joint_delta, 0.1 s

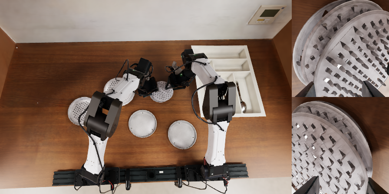R joints 7 136 108 -66 -30 -4, 423 -113 43, -14 49 -86, 11 -86 -50, 41. L joints -27 128 93 -38 26 -42, 403 -29 48, 3 -52 -85, 21 -83 51, 42. Camera 35 45 931, 36 -3 -93, -3 -100 2

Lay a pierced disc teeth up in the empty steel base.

R501481515488469498499 L505477504502497502499
